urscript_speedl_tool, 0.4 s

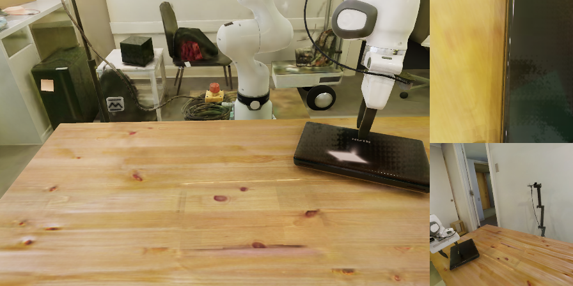R 374 464 712, -10 98 -18, -32 -20 -92, 80. Camera 500, -2 57 82, 100 3 0

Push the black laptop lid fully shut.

speedl(in_tool([0.000, -0.005, 0.017, 0.00, 0.00, -0.01]), a=5)
rq_move(0)
